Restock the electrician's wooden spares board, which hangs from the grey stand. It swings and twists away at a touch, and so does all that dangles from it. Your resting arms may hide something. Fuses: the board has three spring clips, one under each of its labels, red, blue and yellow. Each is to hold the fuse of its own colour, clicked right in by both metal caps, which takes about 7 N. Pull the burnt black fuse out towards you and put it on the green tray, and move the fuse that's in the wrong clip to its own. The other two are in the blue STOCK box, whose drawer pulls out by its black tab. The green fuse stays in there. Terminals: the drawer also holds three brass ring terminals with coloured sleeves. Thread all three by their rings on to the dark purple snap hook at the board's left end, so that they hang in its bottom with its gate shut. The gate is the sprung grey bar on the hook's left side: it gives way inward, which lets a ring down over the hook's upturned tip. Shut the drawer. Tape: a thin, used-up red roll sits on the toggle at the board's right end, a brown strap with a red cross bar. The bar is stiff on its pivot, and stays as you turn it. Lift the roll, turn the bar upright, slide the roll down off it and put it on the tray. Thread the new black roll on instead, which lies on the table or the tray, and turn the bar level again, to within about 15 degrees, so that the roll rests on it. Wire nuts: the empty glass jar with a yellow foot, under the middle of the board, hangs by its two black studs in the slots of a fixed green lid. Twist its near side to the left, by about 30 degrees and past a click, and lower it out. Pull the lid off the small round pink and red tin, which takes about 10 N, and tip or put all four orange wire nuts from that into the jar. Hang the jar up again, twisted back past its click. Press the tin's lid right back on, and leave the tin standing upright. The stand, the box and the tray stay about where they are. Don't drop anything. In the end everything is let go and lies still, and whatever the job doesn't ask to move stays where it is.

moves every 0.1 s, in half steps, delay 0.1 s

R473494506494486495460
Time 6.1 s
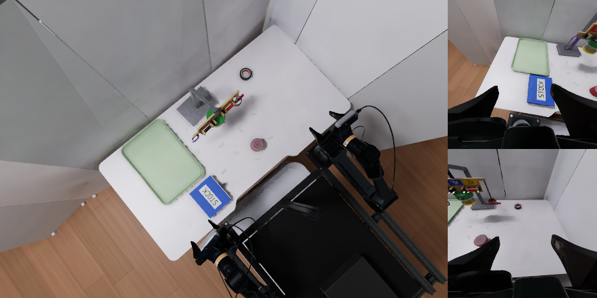C581 R596758321448551568578496562100 L476760211442561554563492577100

R446488514488474489460
R423488512485464484460
R411486510488460484474
R437488506492472491487
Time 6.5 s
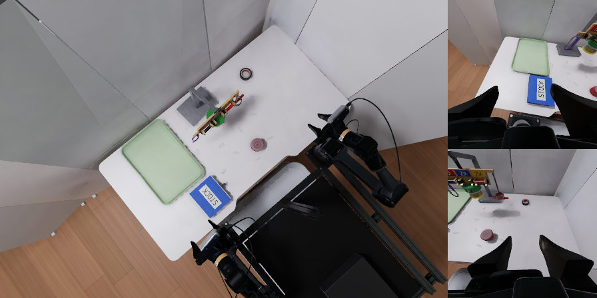C581 R588759322444561555568497573048 L476760211442561554563492577100

R436494500495472490500
R429500496492466491500
R443496498497474492500
R464490498503490497500
